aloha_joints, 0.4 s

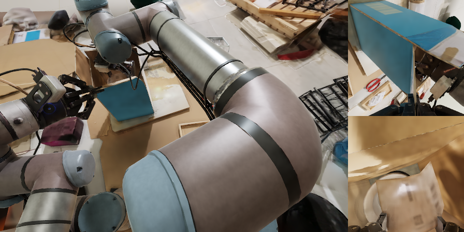R joints 121 -67 79 -104 -85 35, 486 253 224, 0 9 -100, 6 99 8, 72. L joints 99 -131 143 -155 -126 78, 335 246 365, 73 -49 -48, 65 28 70, 3. Camera 72 -1 760, 42 4 -91, 4 -100 -3
[1.728, -2.283, 2.498, -2.713, -2.206, 1.360, 0.03, 2.119, -1.170, 1.375, -1.815, -1.492, 0.618, 0.83]

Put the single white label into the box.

[1.728, -2.283, 2.498, -2.713, -2.206, 1.360, 0.00, 2.118, -1.167, 1.386, -1.829, -1.492, 0.618, 0.39]
